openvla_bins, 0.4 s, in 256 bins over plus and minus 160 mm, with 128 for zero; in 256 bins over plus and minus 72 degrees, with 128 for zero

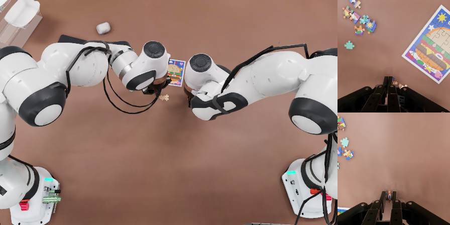R 93 -60 1378, 0 29 96, -7 96 -28, 17. L -50 -85 1386, -1 33 94, 89 -43 16, 0. Camera 1302, 0 -34 -94

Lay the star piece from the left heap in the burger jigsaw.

128 128 128 128 128 128 51 117 129 127 119 121 75 0
